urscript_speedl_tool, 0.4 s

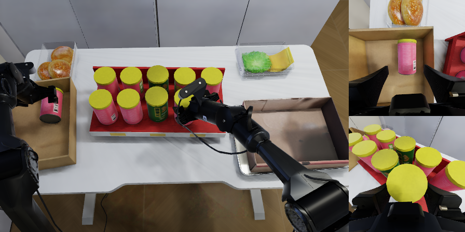R 34 696 425, -46 67 59, 79 1 61, 68. L -435 733 459, -6 96 27, 99 2 15, 88. Camera 846, 0 88 48, 100 0 0

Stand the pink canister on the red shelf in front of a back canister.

speedl(in_tool([0.005, 0.005, 0.012, 0.00, 0.02, -0.01]), a=5) # right
rq_move(94) # right
speedl(in_tool([-0.006, -0.001, 0.021, -0.04, -0.01, -0.01]), a=5) # left
rq_move(30) # left
